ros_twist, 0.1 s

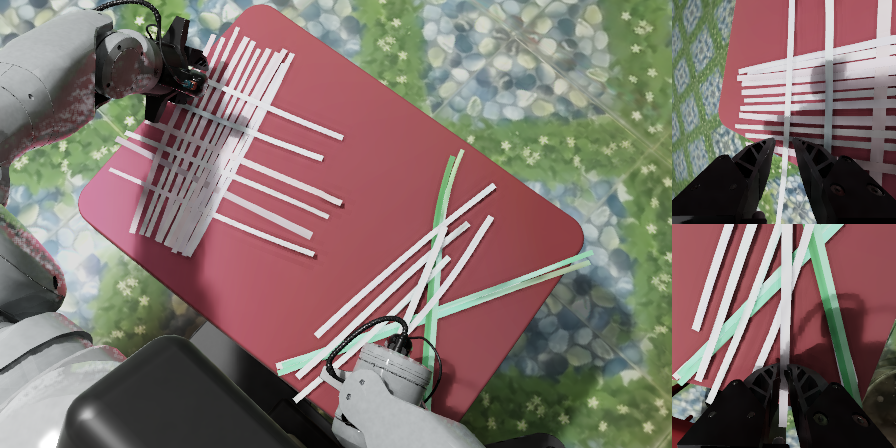R 161 -8 17, 7 2 -100, 30 -95 0, 9. L 336 500 25, 47 -2 -88, -85 -31 -44, 21. Camera 98 1 1040, 20 18 -96, 68 -74 0

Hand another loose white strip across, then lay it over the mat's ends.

right_twist: {linear: {x: 0.037, y: 0.036, z: 0.114}, angular: {x: -0.05, y: 0.03, z: 0.38}}
right_gripper: {position: 0.000}
left_twist: {linear: {x: 0.002, y: -0.099, z: 0.128}, angular: {x: -0.04, y: 0.22, z: -0.35}}
left_gripper: {position: 0.021}
